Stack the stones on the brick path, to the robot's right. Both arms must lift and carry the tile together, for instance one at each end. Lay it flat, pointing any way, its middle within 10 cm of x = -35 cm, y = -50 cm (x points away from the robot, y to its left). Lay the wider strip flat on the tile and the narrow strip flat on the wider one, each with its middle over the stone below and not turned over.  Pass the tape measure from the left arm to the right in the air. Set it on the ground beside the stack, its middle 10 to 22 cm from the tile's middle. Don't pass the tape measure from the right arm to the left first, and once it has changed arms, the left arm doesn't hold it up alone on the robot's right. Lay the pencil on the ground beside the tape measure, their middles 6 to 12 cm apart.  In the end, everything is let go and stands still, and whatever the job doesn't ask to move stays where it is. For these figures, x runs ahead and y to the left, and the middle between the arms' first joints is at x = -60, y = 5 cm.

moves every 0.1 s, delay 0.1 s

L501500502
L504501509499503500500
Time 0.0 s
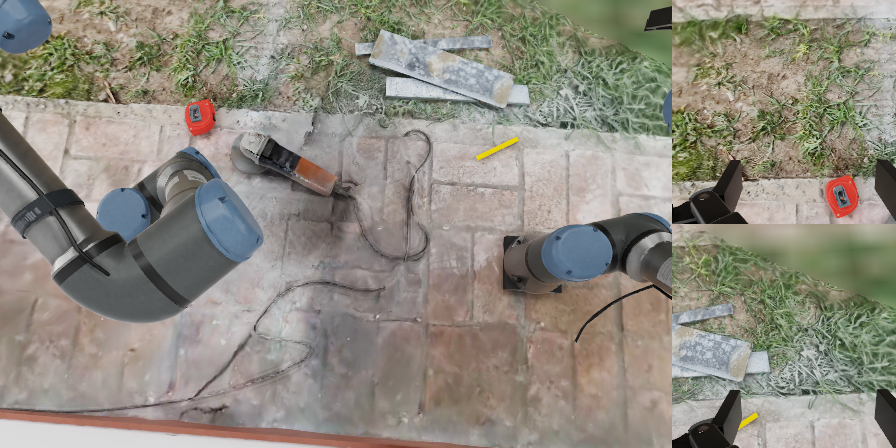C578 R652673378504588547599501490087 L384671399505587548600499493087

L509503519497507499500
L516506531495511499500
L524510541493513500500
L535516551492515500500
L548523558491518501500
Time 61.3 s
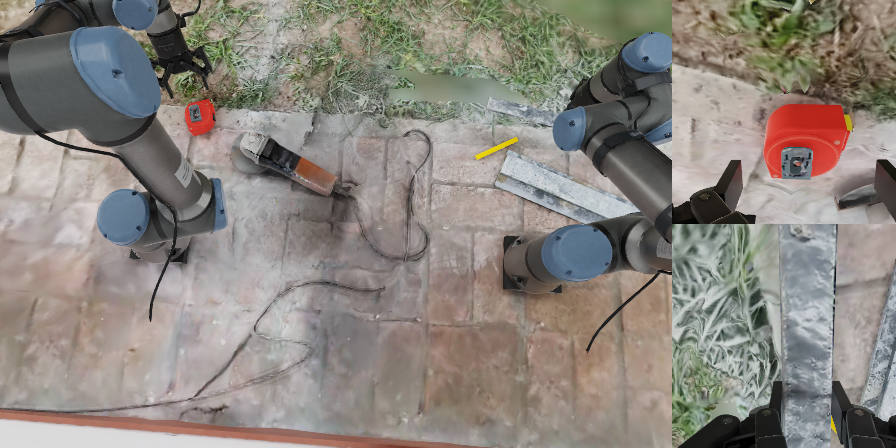C578 R651757356501600503469503405033 L409761390513587452596500528087

R535532418497510501490
R525531433498508501490
R517525450498506501490
R509516469499503500490
R503507487
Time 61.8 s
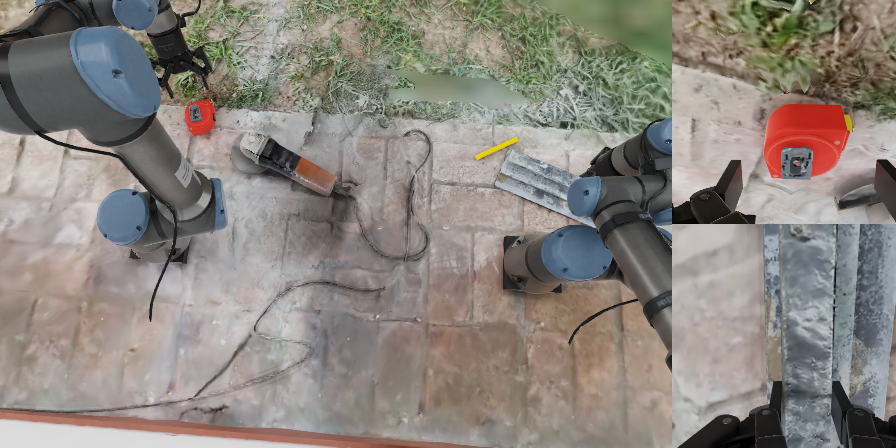C578 R659768331500600500460500408033 L409761390513587452596500528087

R501502496
hold
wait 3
R500505500
R500509500
R500510500
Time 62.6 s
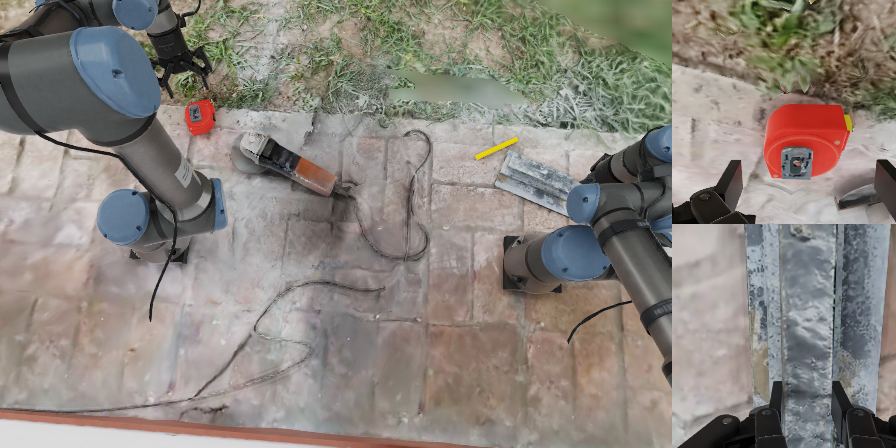C578 R659770330500600500459500409033 L409761390513587452596500528087

R500508500
R500506500
R500505500
R500503500
R500503501
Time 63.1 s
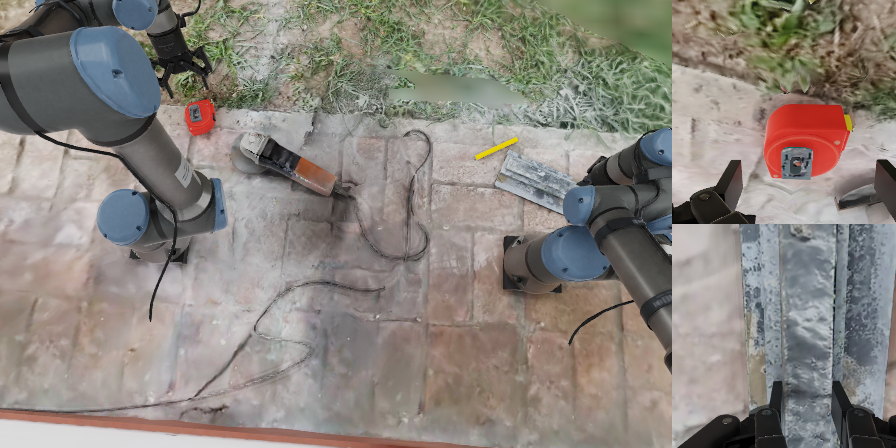C578 R659772330500600500459500409033 L409761390513587452596500528087

R500501501500500500520
R500501501500500500520
R500500500500500500520
R500500501501500500511
R500498500
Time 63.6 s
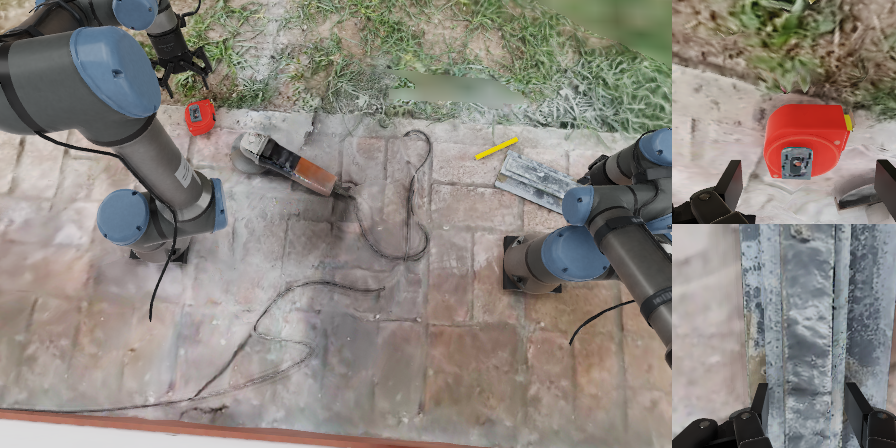C578 R659773330500600500459500409053 L409761390513587452596500528087

R500497500
R500493500
R500490501
R500486501500500500535
R500485501500500500535
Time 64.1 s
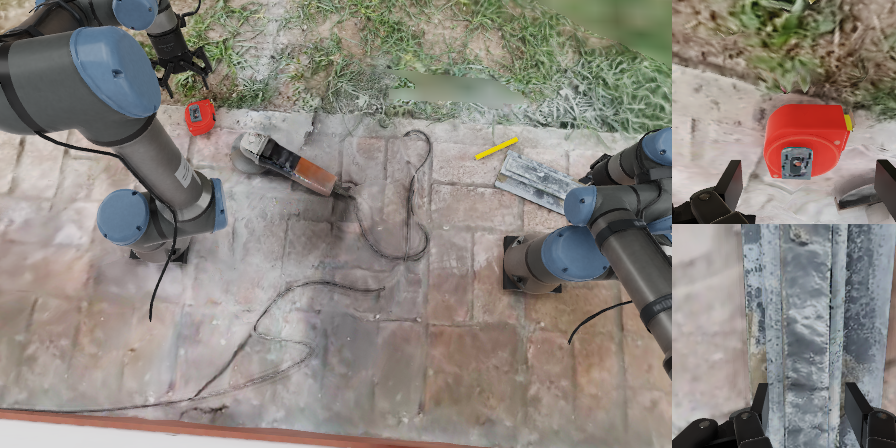C578 R659770330500600500459500409054 L409761390513587452596500528087

R500483501500500500534
R500484501500500500521
R500489501500500500508
R500495501
hold
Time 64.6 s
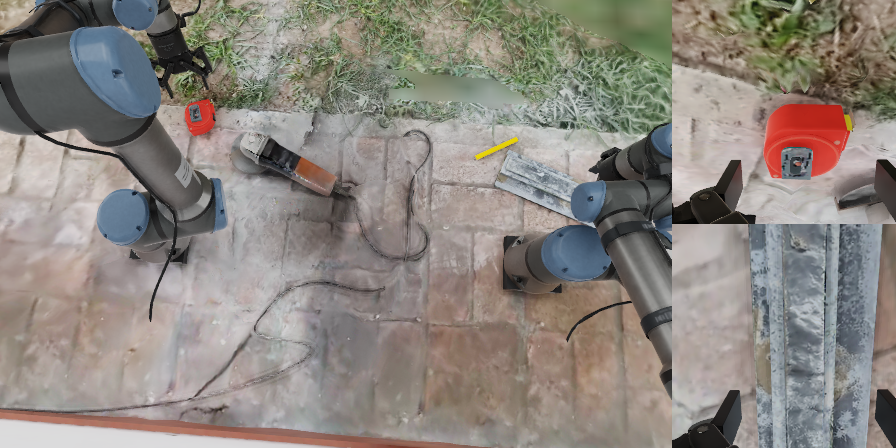C578 R659764330500600500460500409088 L409761390513587452596500528087

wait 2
L502506499500501500500
L503511498500503500500
L504515495500504499500
L503514494500504500500
L503514493500504500500
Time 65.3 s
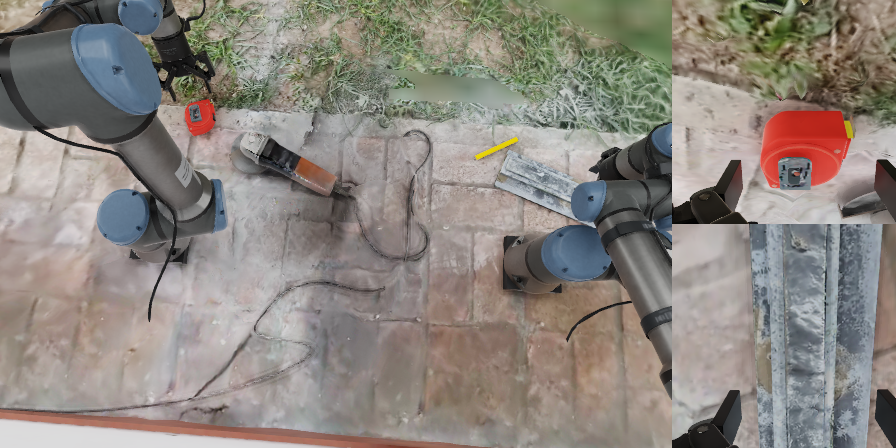C578 R659764330500600500459500409088 L410765389512587452597500524087

L502514493500504500500
L502514492500504500500
L502514492500504500500
L501509494
L501508495
